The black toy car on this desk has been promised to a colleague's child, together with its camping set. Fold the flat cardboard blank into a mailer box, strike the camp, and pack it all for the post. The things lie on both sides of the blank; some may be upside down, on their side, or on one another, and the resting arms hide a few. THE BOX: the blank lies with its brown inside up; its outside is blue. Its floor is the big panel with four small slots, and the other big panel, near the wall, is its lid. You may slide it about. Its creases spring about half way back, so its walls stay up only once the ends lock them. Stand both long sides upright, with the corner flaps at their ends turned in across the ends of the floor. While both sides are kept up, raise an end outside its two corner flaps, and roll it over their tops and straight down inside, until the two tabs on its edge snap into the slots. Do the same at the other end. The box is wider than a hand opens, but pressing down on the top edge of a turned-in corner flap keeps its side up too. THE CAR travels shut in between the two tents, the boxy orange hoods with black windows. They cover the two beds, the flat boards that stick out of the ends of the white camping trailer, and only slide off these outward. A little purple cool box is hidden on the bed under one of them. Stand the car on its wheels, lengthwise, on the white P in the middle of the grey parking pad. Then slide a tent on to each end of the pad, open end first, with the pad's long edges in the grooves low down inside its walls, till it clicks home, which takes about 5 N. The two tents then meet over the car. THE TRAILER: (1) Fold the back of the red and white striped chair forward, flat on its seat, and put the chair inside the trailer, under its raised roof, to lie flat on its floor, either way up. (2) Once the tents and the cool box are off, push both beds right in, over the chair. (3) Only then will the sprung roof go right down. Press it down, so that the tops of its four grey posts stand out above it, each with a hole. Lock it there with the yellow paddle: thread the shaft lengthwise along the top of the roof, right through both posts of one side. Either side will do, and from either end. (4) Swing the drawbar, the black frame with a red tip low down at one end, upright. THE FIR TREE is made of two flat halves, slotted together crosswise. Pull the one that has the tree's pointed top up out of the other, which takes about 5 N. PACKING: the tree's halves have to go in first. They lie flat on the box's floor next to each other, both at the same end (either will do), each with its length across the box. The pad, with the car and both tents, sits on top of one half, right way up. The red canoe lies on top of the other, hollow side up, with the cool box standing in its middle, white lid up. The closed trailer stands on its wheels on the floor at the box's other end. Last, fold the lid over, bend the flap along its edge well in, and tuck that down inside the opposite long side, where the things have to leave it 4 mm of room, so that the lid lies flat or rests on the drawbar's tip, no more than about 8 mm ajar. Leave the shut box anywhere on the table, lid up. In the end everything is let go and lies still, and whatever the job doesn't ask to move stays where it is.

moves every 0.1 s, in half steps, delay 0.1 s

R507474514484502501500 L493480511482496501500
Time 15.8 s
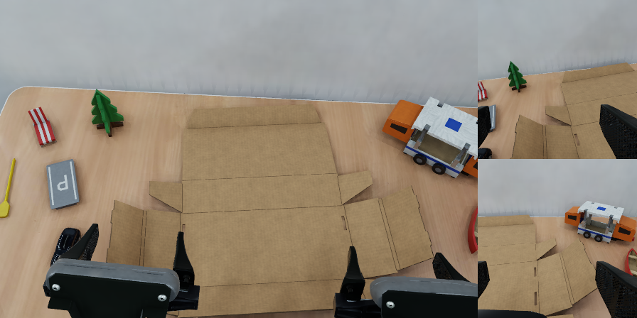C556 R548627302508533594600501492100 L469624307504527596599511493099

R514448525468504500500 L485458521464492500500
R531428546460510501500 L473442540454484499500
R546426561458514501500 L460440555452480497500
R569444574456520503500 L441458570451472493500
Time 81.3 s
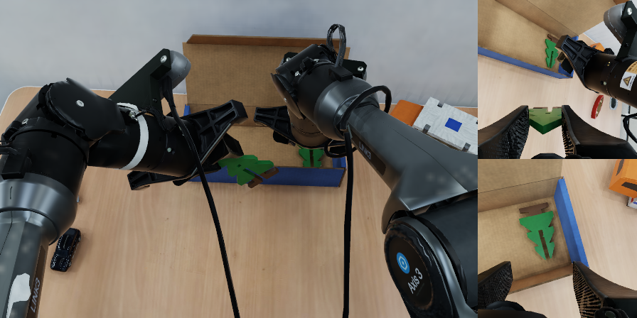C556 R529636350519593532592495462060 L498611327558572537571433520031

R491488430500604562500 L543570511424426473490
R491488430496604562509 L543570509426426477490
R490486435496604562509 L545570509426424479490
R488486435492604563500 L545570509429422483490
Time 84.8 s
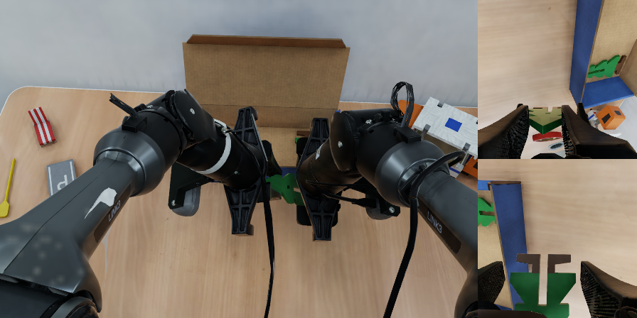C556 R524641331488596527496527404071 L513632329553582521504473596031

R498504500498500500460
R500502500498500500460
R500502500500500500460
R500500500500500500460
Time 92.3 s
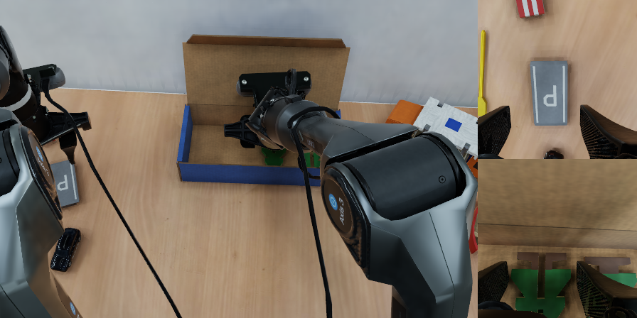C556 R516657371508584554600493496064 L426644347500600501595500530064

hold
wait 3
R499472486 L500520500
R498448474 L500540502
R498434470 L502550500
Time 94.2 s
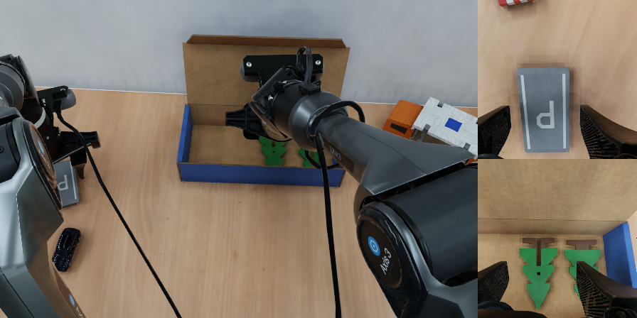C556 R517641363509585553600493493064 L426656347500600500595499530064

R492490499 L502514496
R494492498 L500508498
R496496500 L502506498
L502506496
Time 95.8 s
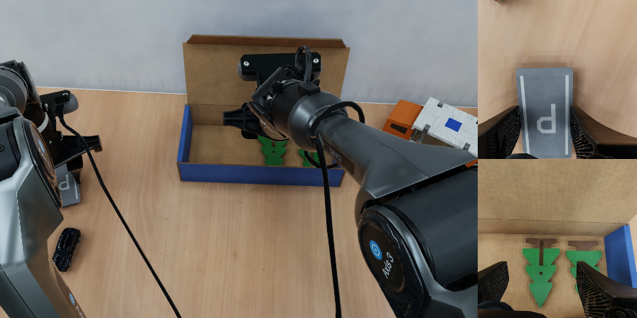C556 R517640362509584553600493495064 L426658346501600500595499530045

R634504443484512497489 L591440452506542504490
R644504438484514499489 L634456437500564500490
R644504436486516501495 L657478423494580498490
R642506434486518503500 L661490417492586499490
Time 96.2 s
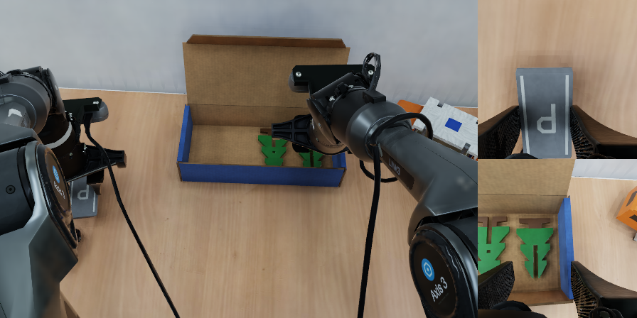C556 R534640355512588547599491490053 L438652339500600502599500512045

R642506432488522505500 L657490419498594500490
R640506432490524507500 L655490421500598500490
R640504432492526507493 L655488421504608500490
R638504433495528508493 L657488419506614500490
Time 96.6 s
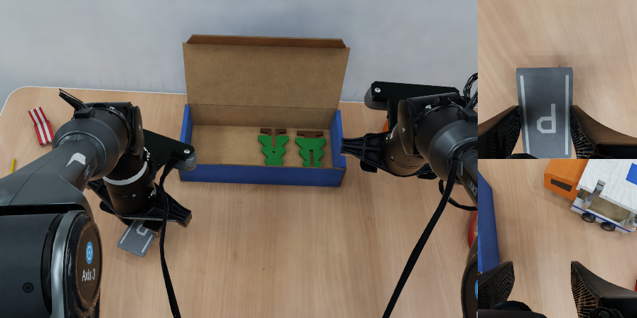C556 R561640342516591538597493477052 L468651322500600496589498454045

R644504430499530508500 L657488417508620497490
R647504428501532508500 L657490415508624497490
R628518437497528508500 L651496418504622498490
R605532449495522510500 L647504418500618500490
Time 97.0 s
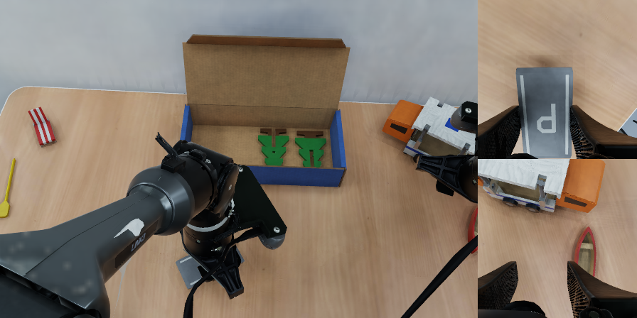C556 R583641332518592535592496462047 L490651309499600498546499411045

R560530472495512508500 L595502448500576500490
R527518490496506506500 L551498477500538498490
R510506499 L522492499502510496490
R504502504 L514490505
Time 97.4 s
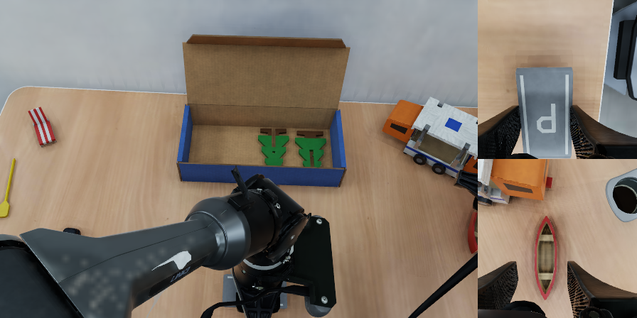C556 R595644325517594530588499453047 L506653298498600499497499400045

R502502504 L514490503
R502502504 L512490503
L510492501
L506494500
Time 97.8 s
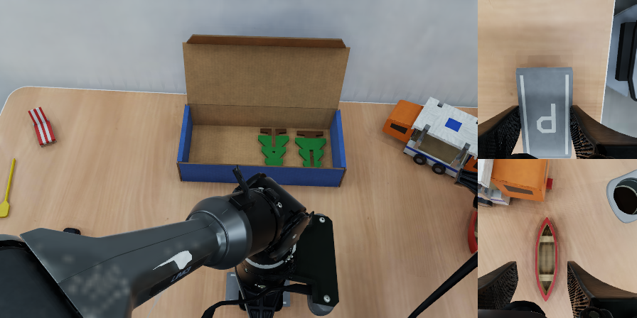C556 R595645326517594530588499453047 L507652299499600500496500400045

L504498500
hold
hold
hold
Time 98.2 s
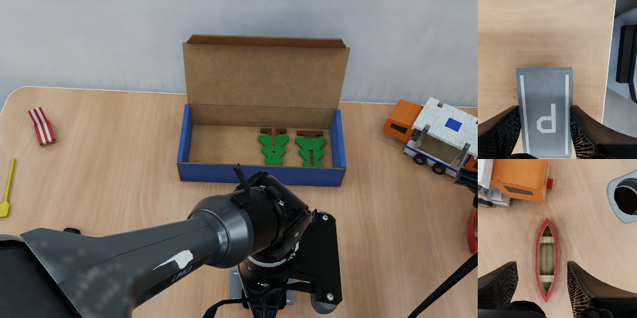C556 R596645326516594530588500453047 L508652299500600500496500400045

hold
L498512498
L498520498
L498526498
L496526498
L496526498498500502490
L496520498
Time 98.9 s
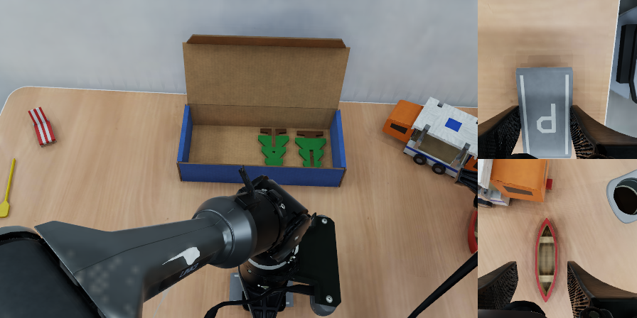C556 R596645326516594530588500453047 L508654299500600500496500400045

L496520498
L496520496
L494520496
L494516496
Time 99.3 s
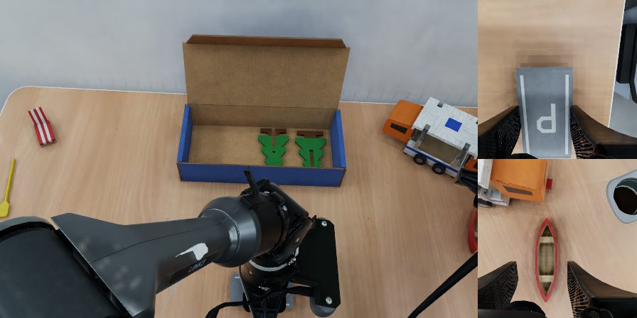C556 R596645326516594530588500453047 L509656299499600499496499400045

L496512496
L496508496500498502514
L494508496500498502514
L494508496500500502511
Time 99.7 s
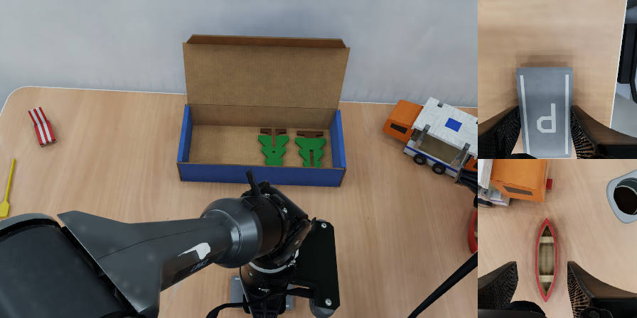C556 R596645326516594530588500453047 L509657299499600499496499400051

L494508498
L494506498
L496504500
hold
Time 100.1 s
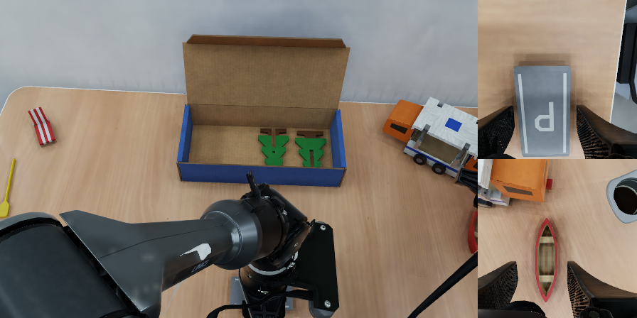C556 R596645326516594530588500453047 L508658299499600499496499400057

hold
hold
hold
R502522506 L498472498
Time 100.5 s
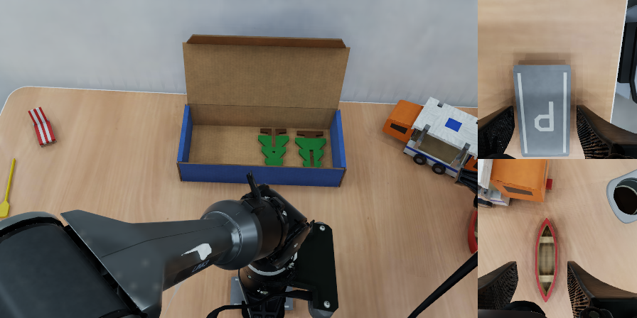C556 R596645326516594530588500453047 L508658299499600499496499400057

R505542512502498498500 L498450498
R505544514 L500444500
R505540512 L502444502
R503532510 L502448500
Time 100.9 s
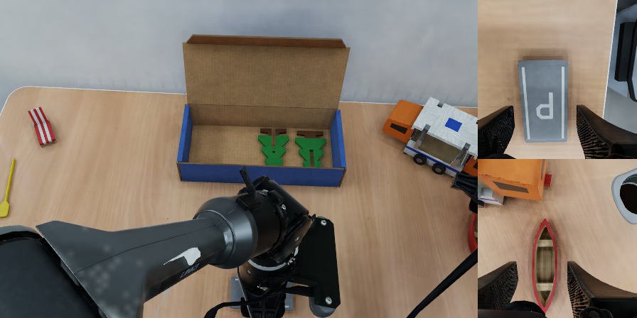C556 R596649327516594530588500453047 L508654299498600499496499400057

R503526510 L502452500
R501522508 L502458500
R498518506 L502464502
R498516506 L504468502500500498500
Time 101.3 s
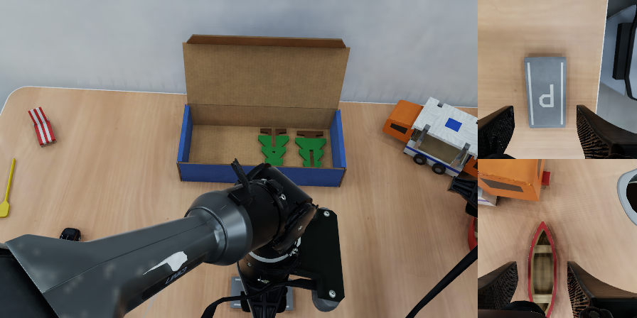C556 R597653328517594530588500453047 L508648299498600499496499400057

R498514504 L504474502
R498516504 L502480502
R498518504 L502484502
R498520506 L504484502
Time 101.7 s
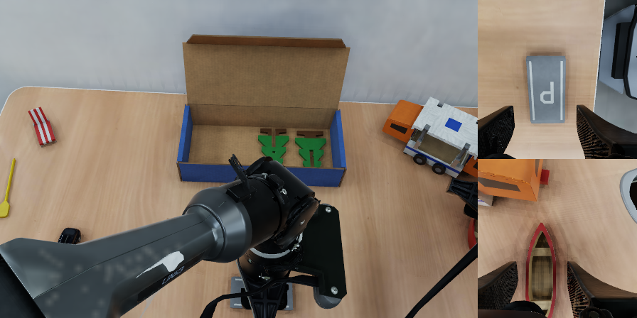C556 R598656329517594531588500453047 L508646299498600498497498400057

R498514504 L504486502
R496508502 L504486502
R496504502 L502488502
R496504502 L502494500
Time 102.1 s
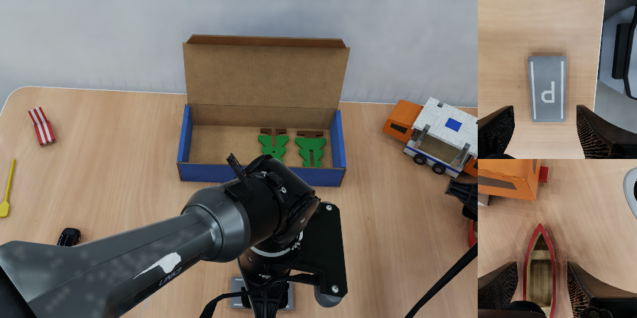C556 R598657329517594530588500453047 L508644299498600499496499400057

R496504500500498498460
R496504500500498498460
R498504500500500500468
R498504500500500500473
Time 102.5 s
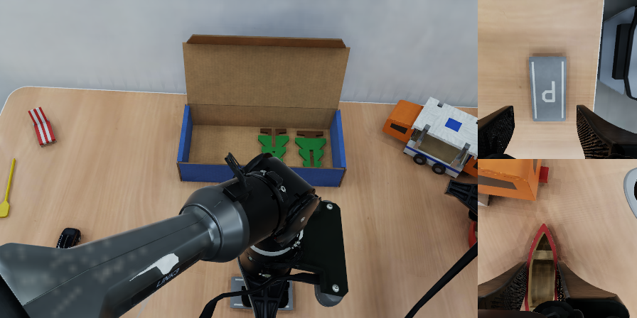C556 R598657329517594531588500453028 L508644299499600499496499400057

R498502500500500500473
R498502500500500500473
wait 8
R498442500515500489490 L449500513500472500494
R498380500529500478490 L398502527500446500494
R481352509534496476490 L360506531500424500500
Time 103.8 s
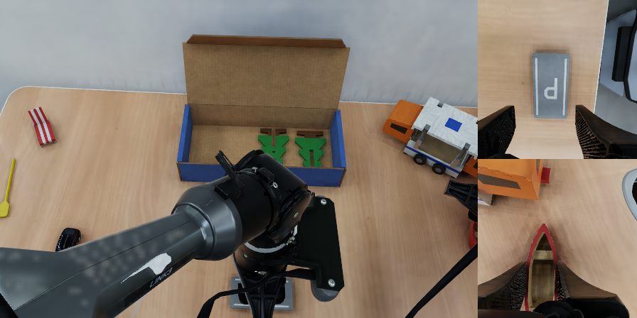C556 R597657329518593532588499453028 L507643300500600499499499400055

R463354523533492480490 L352510528498414500500
R414408540518482495490 L352510528498408500500
R373454551502474506490 L352508530498406500500
R346482559491468513490 L352508528498408500493
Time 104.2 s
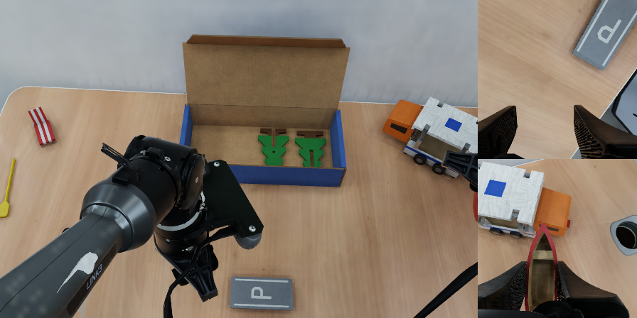C556 R588635335524583550591498459028 L480644307501600500551500414052

R340486563487468511490 L354508528496410500493
R342486567485470509490 L354508532496416500500
R344492567484472507490 L352506534498420500500
R344492565484476505490 L352506534500428502500
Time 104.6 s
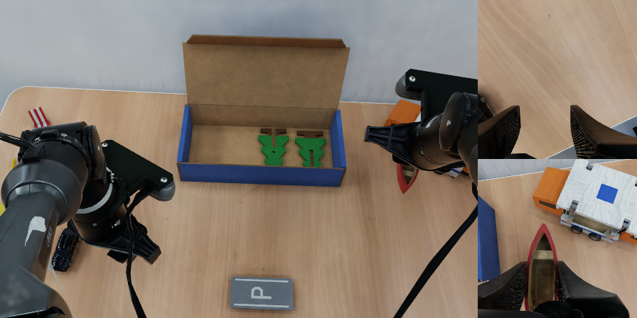C556 R564633344510587548597502476028 L458644311501600499584498446046

R344492565486480503490 L352506534500436502500
R340492567490484499490 L401506521500460502500
R338492569492488499490 L451508509498480502500
R373520555488492495490 L486508501
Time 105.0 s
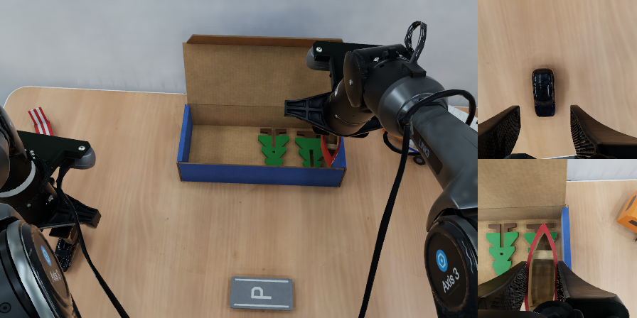C556 R532634358500591542600504492028 L435644316501600500598499482046

R408548540483498493490 L494508500
R461540521485502493490 L494508500
R493518509492504495490 L494508500
R508494503 L496506500
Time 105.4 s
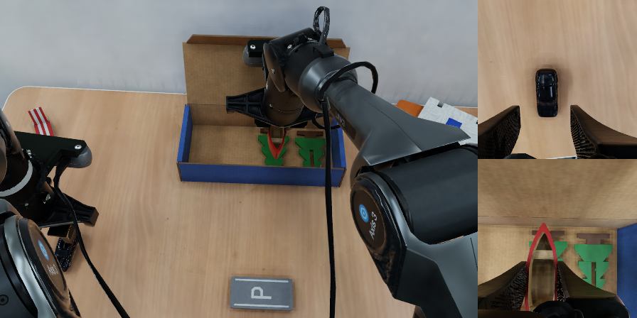C556 R515641364500594535600501496028 L434644317501600500599499484046

R510484505 L496504500
R510484503
R510486503
R508488501
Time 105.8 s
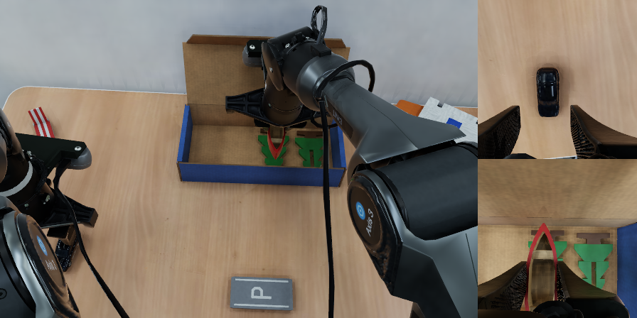C556 R515641364501594534600501496028 L434645316501600499599499484046

R506492502
R504494502
R504494502
R502496502
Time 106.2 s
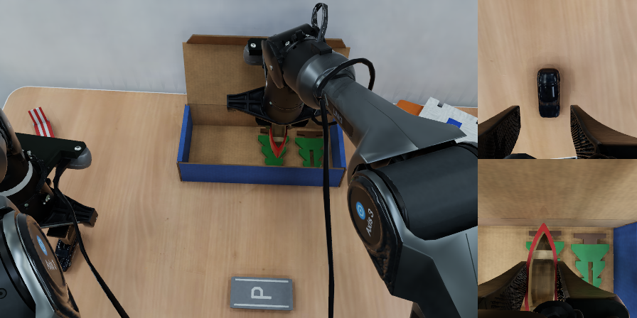C556 R516641365502594534600500495028 L434645317501600499599499484046

hold
hold
hold
R500522502504500500490
R500542502506500500490
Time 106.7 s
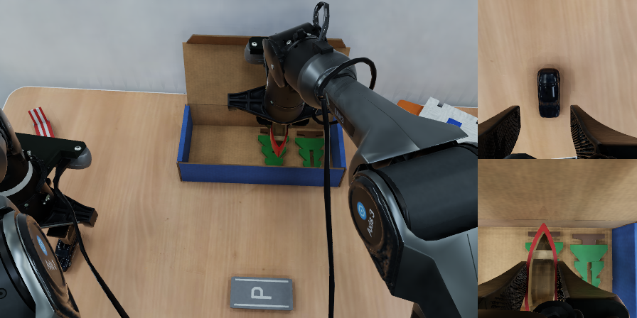C556 R517640365502594534600500495028 L434645317501600499599499484046

R498544502
R496546502504498500490
R494546502504498500490
R492546501
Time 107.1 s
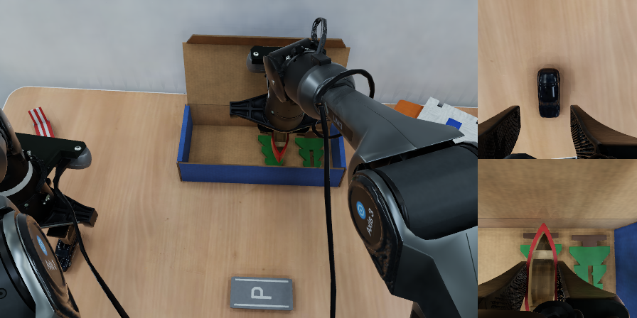C556 R517644365502593537600500494028 L434645317501600499599499484046

R492544499502498500490
R492538499
R494534498
R494532498502498502490
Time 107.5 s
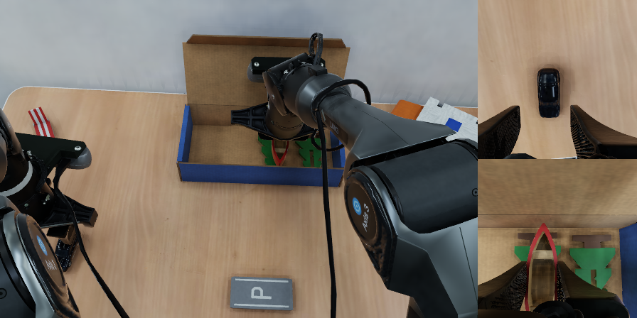C556 R518650365503592539600500494028 L434645317501600499599499484046

R494532498
R492534499
R492528499
R494522496
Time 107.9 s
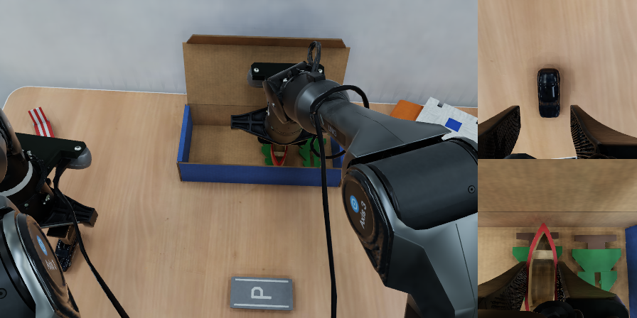C556 R518652366502592540600500494028 L434645317501600499599499484046

R494518496
R494516494498498500514
R494516494498496500512
R494516494498496500509
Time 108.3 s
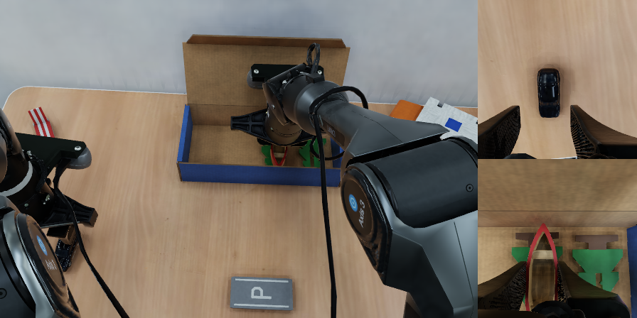C556 R518653366502592540600500494034 L434645317501600499599499484046

R494514496
R496510496
R496504498
hold
